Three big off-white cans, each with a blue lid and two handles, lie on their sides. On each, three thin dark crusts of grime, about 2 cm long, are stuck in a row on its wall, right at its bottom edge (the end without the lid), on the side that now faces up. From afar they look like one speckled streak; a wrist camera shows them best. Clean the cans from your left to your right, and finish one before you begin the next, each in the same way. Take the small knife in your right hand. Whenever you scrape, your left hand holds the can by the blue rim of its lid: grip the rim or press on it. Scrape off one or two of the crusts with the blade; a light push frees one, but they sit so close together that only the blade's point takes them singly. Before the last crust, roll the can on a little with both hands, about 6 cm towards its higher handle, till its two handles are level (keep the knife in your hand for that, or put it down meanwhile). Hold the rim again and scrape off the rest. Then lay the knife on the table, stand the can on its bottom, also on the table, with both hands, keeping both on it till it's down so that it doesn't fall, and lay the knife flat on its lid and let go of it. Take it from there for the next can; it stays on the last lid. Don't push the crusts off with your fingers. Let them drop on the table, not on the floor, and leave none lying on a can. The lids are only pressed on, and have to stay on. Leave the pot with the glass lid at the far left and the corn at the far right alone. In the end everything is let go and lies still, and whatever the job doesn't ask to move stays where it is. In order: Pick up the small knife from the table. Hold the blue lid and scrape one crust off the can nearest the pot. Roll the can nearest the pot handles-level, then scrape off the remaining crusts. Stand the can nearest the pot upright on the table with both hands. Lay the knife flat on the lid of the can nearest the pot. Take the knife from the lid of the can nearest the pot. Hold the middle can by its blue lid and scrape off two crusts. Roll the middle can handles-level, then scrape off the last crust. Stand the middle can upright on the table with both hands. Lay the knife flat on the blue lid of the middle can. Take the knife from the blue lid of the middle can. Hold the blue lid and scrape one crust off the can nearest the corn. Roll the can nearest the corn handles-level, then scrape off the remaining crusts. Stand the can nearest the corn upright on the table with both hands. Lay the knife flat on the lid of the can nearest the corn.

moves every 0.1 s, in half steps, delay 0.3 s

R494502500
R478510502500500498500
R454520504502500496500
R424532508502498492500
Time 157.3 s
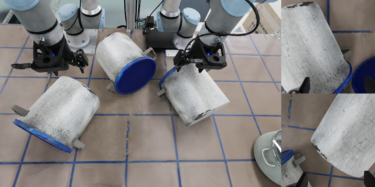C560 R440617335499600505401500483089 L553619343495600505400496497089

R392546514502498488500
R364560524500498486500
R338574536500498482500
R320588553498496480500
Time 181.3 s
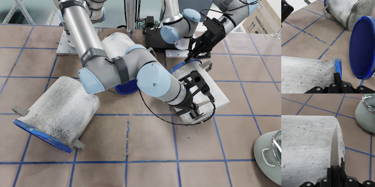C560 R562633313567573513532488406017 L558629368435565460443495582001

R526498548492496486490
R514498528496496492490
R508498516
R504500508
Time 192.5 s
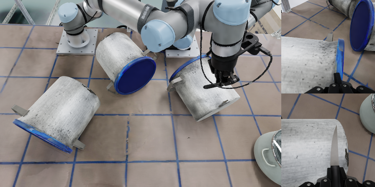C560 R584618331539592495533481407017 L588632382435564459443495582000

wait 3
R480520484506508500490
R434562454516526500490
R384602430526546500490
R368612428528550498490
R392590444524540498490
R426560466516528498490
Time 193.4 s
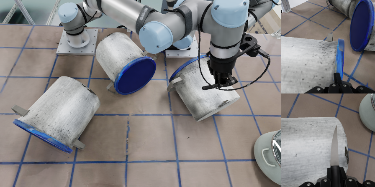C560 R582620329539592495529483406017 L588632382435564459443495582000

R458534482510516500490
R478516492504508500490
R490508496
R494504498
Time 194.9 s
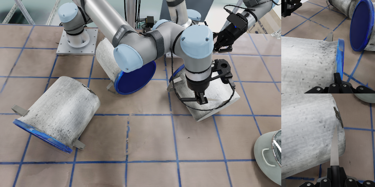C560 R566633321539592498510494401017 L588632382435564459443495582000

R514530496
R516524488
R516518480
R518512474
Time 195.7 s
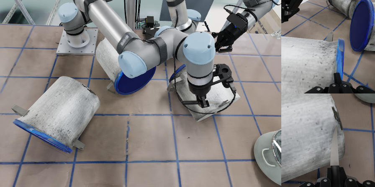C560 R570637319539592498510493401017 L588632382435564459443495582000

R502486482
R500482496
R500484510
R502488522
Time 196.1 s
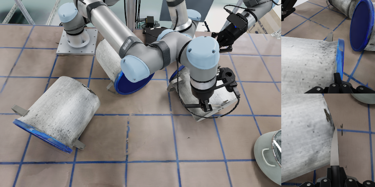C560 R571637315539592498510493401017 L588632382435564459443495582000

R504490530
R506492538
R508492538
R508494540
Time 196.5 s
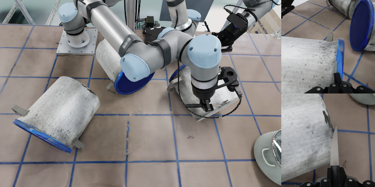C560 R571635316539592498510494401017 L588632382435564459443495582000

R508498536
R508502534
R510510524
R510516514
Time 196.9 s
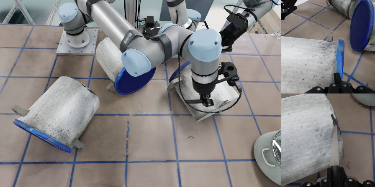C560 R572634320539592498510494401017 L588632382435564459443495582000

R512516498
R514514488
R516512478
R516512472
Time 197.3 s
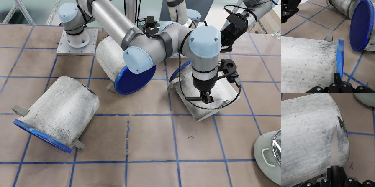C560 R573635323539592498510494401017 L588632382435564459443495582000

R516510470
R516510468
R512496468
R508482468
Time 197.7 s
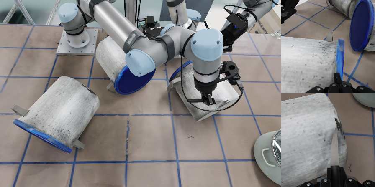C560 R575636321539592498510493401017 L588632382435564459443495582000

R494460474
R482444480
R448424506
R420410530
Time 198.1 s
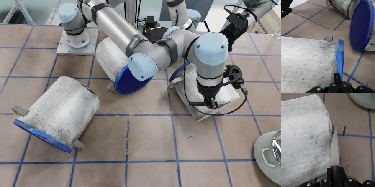C560 R576635317539592498510493401017 L588632382435564459443495582000

R410408544
R408414552
R432440540
R454462528
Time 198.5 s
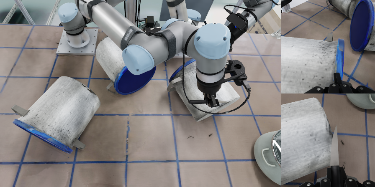C560 R571627317539592498510494401017 L588632382435564459443495582000

R474480516
R488490508
R494496504
hold
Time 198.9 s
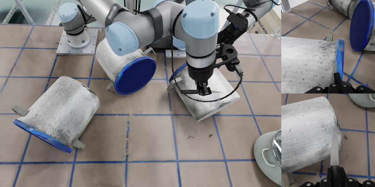C560 R562618322539592498510494401017 L588632382435564459443495582000

hold
hold
hold
hold
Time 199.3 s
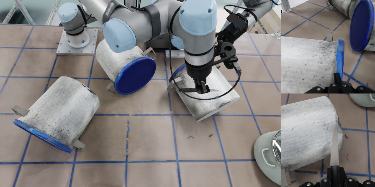C560 R561617323539592498510494401017 L588632382435564459443495582000

L504504504
L506504506
L514506508
L518506512
L522494512
L524484512
L544460512504506492524
L564440510508510486524
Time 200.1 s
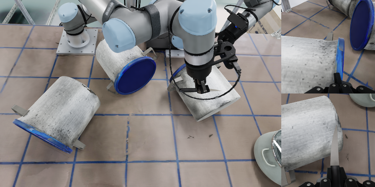C560 R561617323539592498510494401017 L590632383435565459443495582000

L572436510510512482540
L576436510512512482540
L556454506510510486532
L538468504506506490517
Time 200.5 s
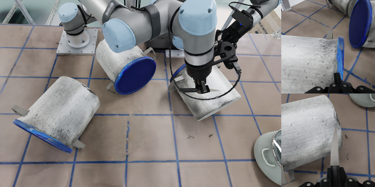C560 R561617323539592498510494401017 L594629384436567461445495583004

L522482502504504494509
L510490500
L504494500
hold
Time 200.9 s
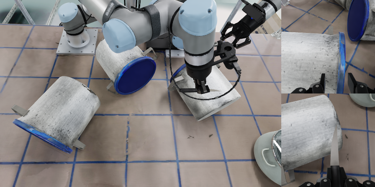C560 R561618323539592498510494401017 L602623385439572467448495585041

hold
hold
hold
hold
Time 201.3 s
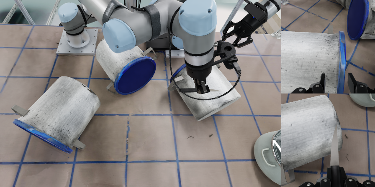C560 R561618323539592498510494401017 L602622385439573468448495585041

hold
R498508498
R490530490500492500490
R476562478502484504490
R458602464502472506490
R440644454504460508490
R424678448504450508490
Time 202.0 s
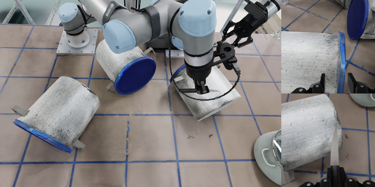C560 R561619322539592498511494401017 L603622385439573468448495585041

R408706448506444508490
R396722450508438504490
R388730456510436502490
R410678470508450500490
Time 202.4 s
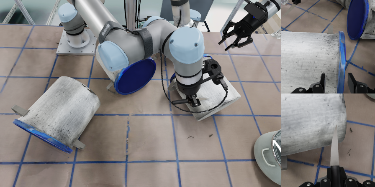C560 R555634317536593505525495403017 L602622385439573468448495585041

R408674478508450498490
R408668486508452494490
R406668492510450492490
R408660496510454492490
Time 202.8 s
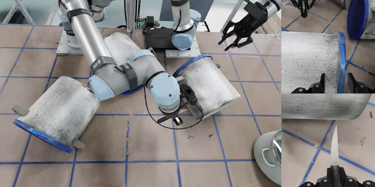C560 R543659312531594516548499412017 L602622385439573468448495585041

R420636502510460492490
R438604504508470492490
R460568504506480494490
R476540502504488496490
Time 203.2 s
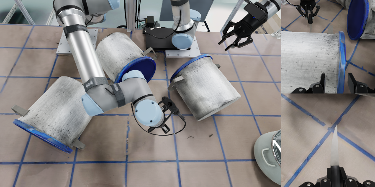C560 R532678311529592526564501424017 L602622385439573468448495585041

R486522502502494498490
R492512500
R496506500
R498504500
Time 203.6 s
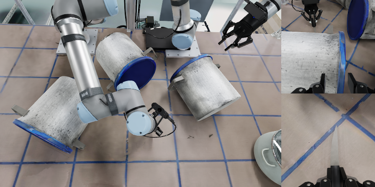C560 R526688311529591531572501430017 L602622385439573468448495585041

hold
hold
hold
hold
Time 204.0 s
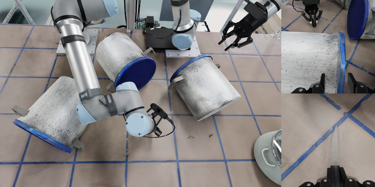C560 R526689311529590531572501431017 L602622385439573468448495585041

hold
R500504500
R500508500
R500514500
R500520500
R500520500
R500518500
R500514500
R500512500
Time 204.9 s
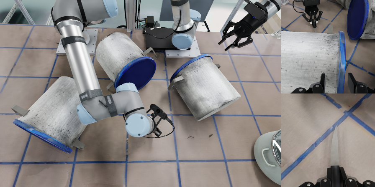C560 R526691311529590531572501431017 L602622385439573468448495585041

R500508500500500500522
R500506500500500500522
R500504502500500500524
R502502502500500500524
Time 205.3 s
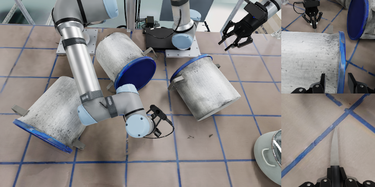C560 R526693311529590531572501431017 L602622385439573468448495585041

R502486504500500500514
R502470508
R500436528500502502500
R498402548498506504500
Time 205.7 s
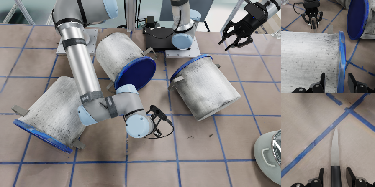C560 R526693311529590531572501431040 L602622385439573468448495585041

R496376570498508506500
R494360586498510506500
R494352598498510508500
R496384578498508506500
